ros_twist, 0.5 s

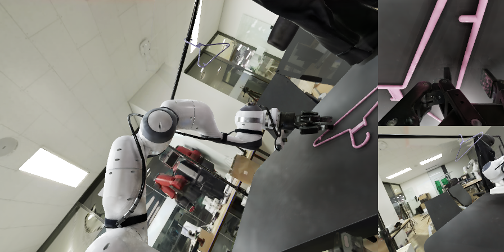R 670 -193 22, 1 -51 -86, 100 1 1, 45. Camera -58 -566 339, 68 71 18, 46 -22 -86

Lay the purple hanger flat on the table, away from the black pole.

twist: {linear: {x: 0.001, y: 0.013, z: 0.086}, angular: {x: -0.06, y: 0.08, z: 0.06}}
gripper: {position: 0.049}
